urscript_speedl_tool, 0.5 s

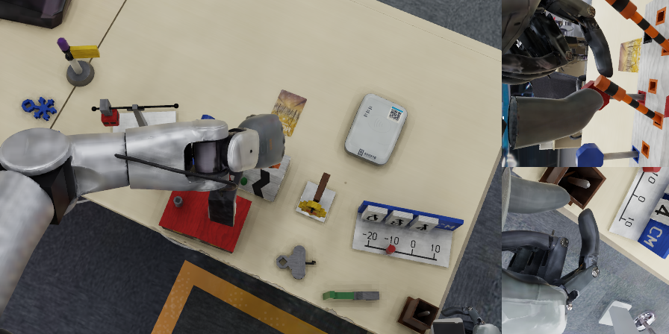R 309 1119 67, -63 65 43, 42 -18 89, 12, tips -37 153 33, -10 162 82, -19 121 31, -40 123 35, -59 115 34. L -14 1127 356, -44 74 51, -90 -42 -16, 19, tips 45 -121 84, 40 -147 118, 16 -111 61, -1 -116 67, -23 -112 66. Camera 1228, 0 96 28, 100 0 0

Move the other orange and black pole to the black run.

speedl(in_tool([0.000, 0.000, 0.000, 0.00, 0.00, 0.00]), a=5) # right
rq_move(192) # right
set_thumb([0.000, 0.000, 0.000]) # right
set_index([0.000, 0.000, 0.000]) # right
set_middle([0.000, 0.000, 0.000]) # right
set_ring([0.000, 0.000, 0.000]) # right
set_little([0.000, 0.000, 0.000]) # right
speedl(in_tool([0.002, -0.006, 0.014, 0.01, -0.01, -0.02]), a=5) # left
rq_move(232) # left
set_thumb([0.000, -0.001, -0.003]) # left
set_index([-0.001, 0.010, -0.004]) # left
set_middle([0.000, 0.000, 0.000]) # left
set_ring([0.000, 0.000, 0.000]) # left
set_little([0.000, 0.000, 0.000]) # left
